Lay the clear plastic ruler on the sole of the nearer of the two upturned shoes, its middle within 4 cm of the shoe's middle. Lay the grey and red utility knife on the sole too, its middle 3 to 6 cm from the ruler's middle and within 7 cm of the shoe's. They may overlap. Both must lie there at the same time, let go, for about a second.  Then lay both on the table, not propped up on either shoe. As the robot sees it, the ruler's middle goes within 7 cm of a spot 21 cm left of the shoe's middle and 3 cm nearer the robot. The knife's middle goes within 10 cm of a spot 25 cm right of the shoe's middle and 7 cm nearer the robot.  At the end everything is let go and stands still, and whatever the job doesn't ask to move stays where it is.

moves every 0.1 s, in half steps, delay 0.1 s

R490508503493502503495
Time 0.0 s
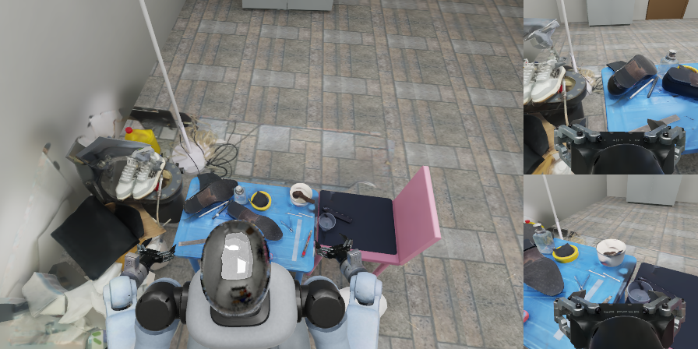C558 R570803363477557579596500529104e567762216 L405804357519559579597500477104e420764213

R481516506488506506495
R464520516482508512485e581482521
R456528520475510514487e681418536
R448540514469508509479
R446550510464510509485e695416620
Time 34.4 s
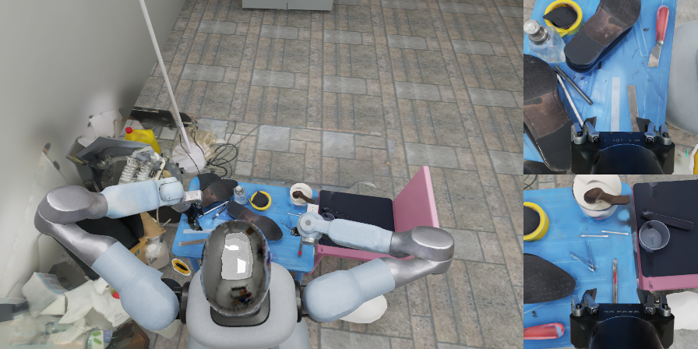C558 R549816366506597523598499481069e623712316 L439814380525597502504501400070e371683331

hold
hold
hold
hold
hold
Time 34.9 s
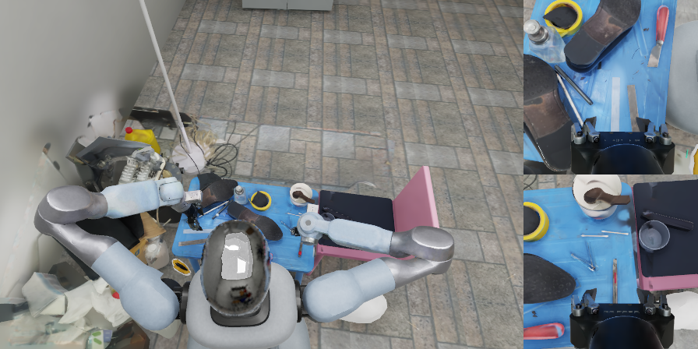C558 R549816366506597523598499481069e623712316 L439814380525597502504501400070e371683331

done
